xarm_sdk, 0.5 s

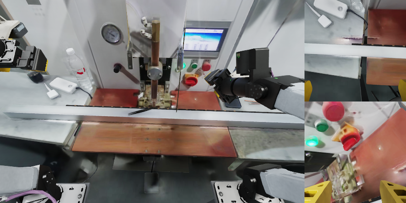R 334 -244 182, 76 17 -63, -40 -65 -65, 50. L 268 358 314, 46 2 -89, 1 -100 -1, 93. Camera -84 -2 561, 67 -1 -75, -1 -100 0
right.set_servo_cartesian([333.9, -244.5, 182.1, -134.0, -25.0, -55.2])
right.set_gripper_position(459)
left.set_servo_cartesian([268.3, 357.7, 314.3, -179.1, -27.5, 0.0])
left.set_gripper_position(850)

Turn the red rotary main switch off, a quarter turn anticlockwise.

right.set_servo_cartesian([384.6, -217.4, 146.3, -112.7, -12.0, -81.2])
right.set_gripper_position(455)
